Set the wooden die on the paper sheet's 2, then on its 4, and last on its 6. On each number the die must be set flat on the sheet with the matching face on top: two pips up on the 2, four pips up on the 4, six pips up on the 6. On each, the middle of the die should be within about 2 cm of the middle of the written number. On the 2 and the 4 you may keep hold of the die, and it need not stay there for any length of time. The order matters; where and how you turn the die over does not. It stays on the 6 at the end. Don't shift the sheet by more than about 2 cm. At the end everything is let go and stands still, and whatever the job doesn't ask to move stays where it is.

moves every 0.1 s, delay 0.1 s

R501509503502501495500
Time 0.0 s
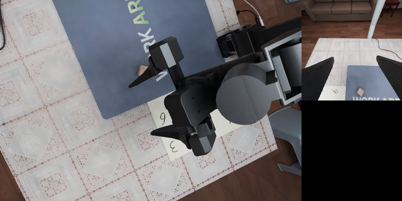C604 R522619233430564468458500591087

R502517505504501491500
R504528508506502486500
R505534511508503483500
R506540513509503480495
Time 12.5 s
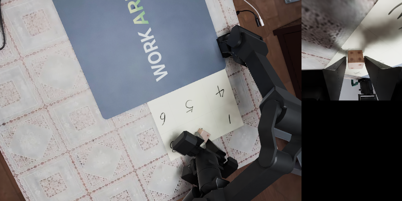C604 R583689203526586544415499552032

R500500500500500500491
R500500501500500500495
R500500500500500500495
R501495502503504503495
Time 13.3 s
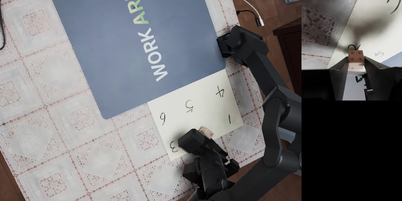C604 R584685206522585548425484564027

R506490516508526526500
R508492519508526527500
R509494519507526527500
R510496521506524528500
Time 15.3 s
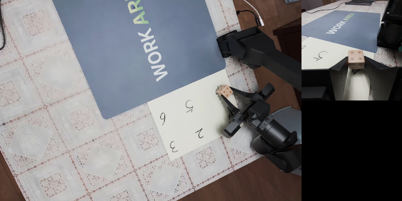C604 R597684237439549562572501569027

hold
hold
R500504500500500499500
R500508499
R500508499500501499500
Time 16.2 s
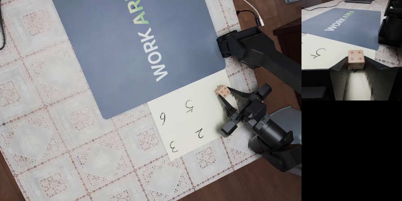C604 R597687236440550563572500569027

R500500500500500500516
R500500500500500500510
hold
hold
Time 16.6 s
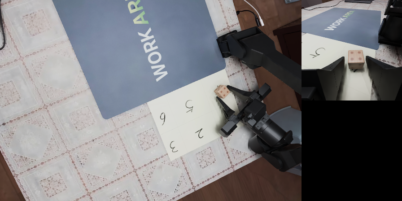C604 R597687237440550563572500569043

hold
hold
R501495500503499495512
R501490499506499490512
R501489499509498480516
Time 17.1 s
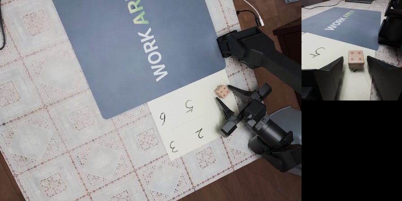C604 R597686236442551564572495569052

R501490499511497473507
R501492499509495468505
R500493499507494467500
R499494499505493466500
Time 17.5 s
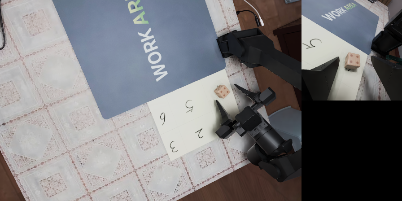C604 R598683236460561569560460569064

R499494499504493466500
R499495499503492466500
R499497498501491466500
R499498499500490466500
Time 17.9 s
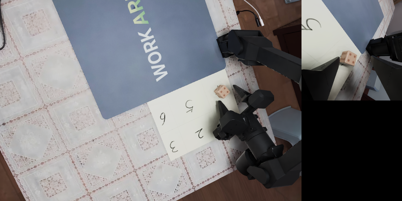C604 R597681236485570570527435571064

R499498499499489466500
R498500499496489466500
R499501499494488466500
R499502500490487468500
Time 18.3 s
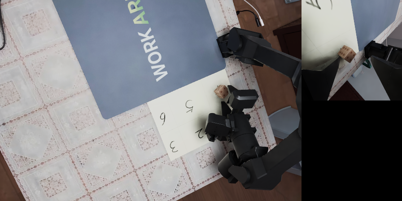C604 R597680235510573567485434574064

R499503500487487470500
R499504500483487472500
R500505500481487473500
R500505499482487478500
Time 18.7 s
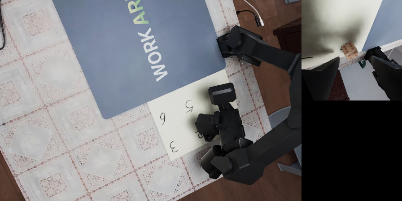C604 R596682235531577556449464578064

R500505499483488482500
R501505499486491487500
R501504500489493490500
R501502500494496495500
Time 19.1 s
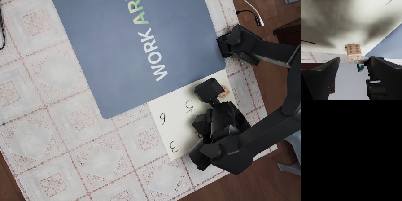C604 R597684235543579544432495574064

R500501499498499498500
hold
hold
hold
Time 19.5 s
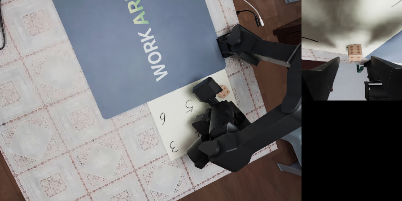C604 R597684235544579543431500572064

hold
R501505501499501500495
R503511503499501500495
R504512503500501500491
R503509502500500500491
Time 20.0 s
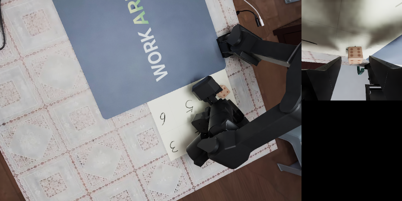C604 R598687235545579541432500573056

R501505502500500500495
R500502501500500500491
R500500500500500500491
R500500500500500500491
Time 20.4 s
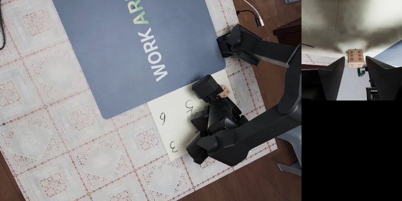C604 R598688236545579541432500573037

R500500500500500500491
R500500501500500500491
R500500500500500500491
R500500500500500500495
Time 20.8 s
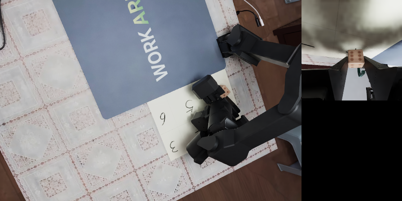C604 R598688236544579541432500573028

R500500500500500500495
R496494498497499503491
R493488497494498506495
R486486493487496513495
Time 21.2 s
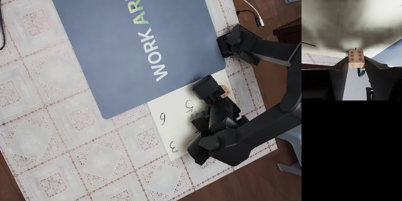C604 R597687235542581539431501573027

R481486491483495518495
R475488489481497521505
R472489488480499521500
R468493487480501522500
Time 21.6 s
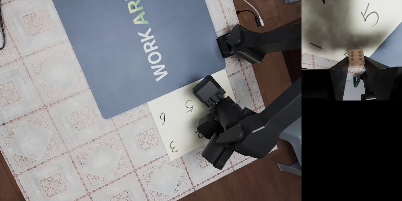C604 R590682232519596521427500569026

R466494486481502522500
R465497485482504522500
R465498485482505522500
R465501485482506522500
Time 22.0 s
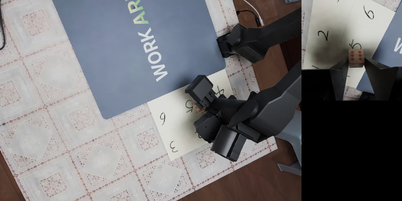C604 R576680226489599494430497572026

R465502486482506522500
R468504487482506522500
R470504488482506522500
R475505490483506519500
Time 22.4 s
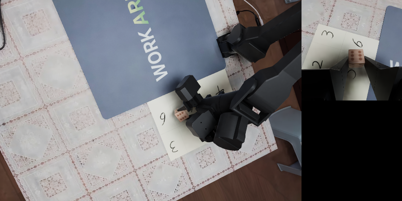C604 R563681221459587473438495578026

R479505492485505517500
R485505494488504514500
R489505495490503512500
R493504497492502508500
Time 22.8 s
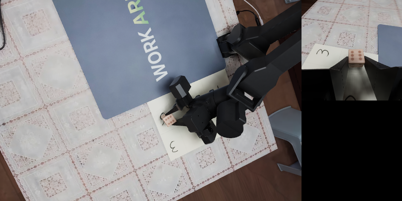C604 R555684217439569460444498583026

R495503499494502506500
R498501500497501503500
hold
hold
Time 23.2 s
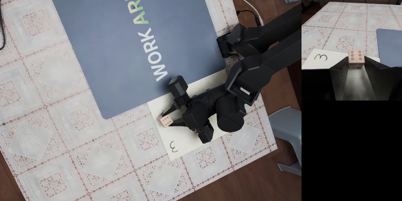C604 R554684217434561457445500584026

hold
hold
R500504499
R501508499
R501508499
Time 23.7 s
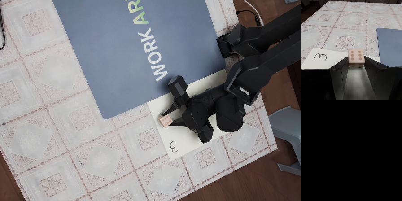C604 R554685217434561457445499584026

R500506500
R500504500
R500503500
R500502500500501500517
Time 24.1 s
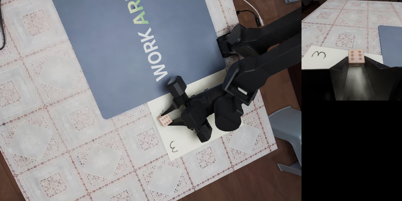C604 R554688216434561457445499584026

R500501500500501500517
R500501500500500500510
hold
hold
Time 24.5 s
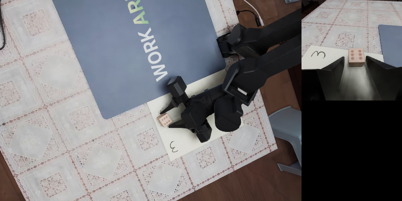C604 R554688216433561457446500584043

hold
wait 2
R502493501500499500509
R504487503500499500509
R507481504502499499514
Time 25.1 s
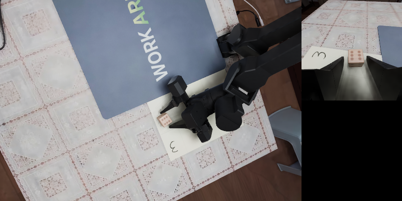C604 R554687217434561457445500584049

R508479505505498497507
R509477506508498496514
R510476507510498495508
R510478507511498495514
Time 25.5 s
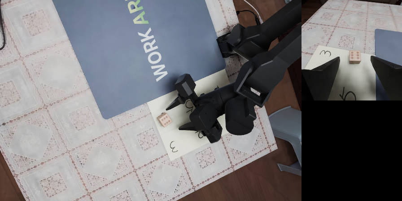C604 R558678219438567460443495582066

R509479507510498495508
R507483505508498496514
R506486504507498496508
R503492502504499498505
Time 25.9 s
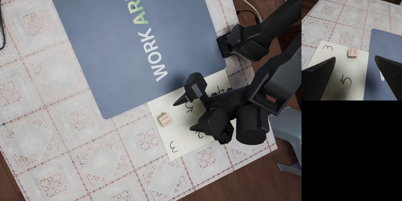C604 R561671221443576468440488579083

R501497500
hold
hold
hold
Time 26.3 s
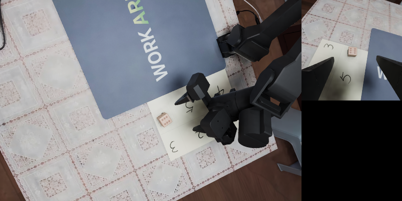C604 R562669221444577470439487578086

hold
hold
hold
hold
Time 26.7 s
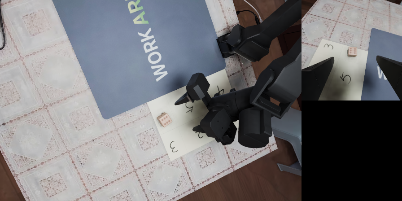C604 R562669221444577470439487578086

hold
hold
hold
hold
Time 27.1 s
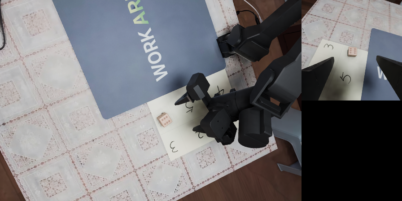C604 R562669221444577470439487578086

hold
hold
hold
hold
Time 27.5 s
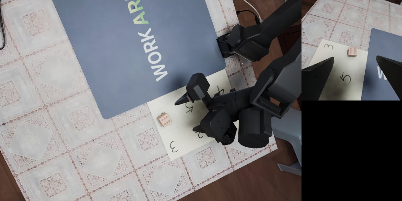C604 R562669221444577470439487578086

done
